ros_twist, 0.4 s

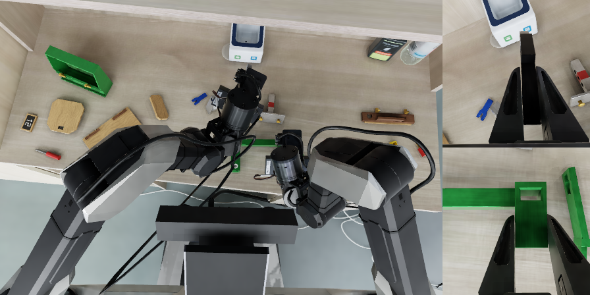R 335 -159 37, 68 -1 -73, 1 -100 3, 26. L 457 -46 161, 84 -20 -50, -35 -91 -22, 12. Camera 152 -2 830, 23 0 -97, 2 -100 0

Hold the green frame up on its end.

right_twist: {linear: {x: 0.002, y: 0.000, z: 0.002}, angular: {x: 0.01, y: -0.02, z: 0.00}}
right_gripper: {position: 0.000}
left_twist: {linear: {x: 0.000, y: 0.000, z: 0.000}, angular: {x: 0.00, y: 0.00, z: 0.00}}
left_gripper: {position: 0.000}
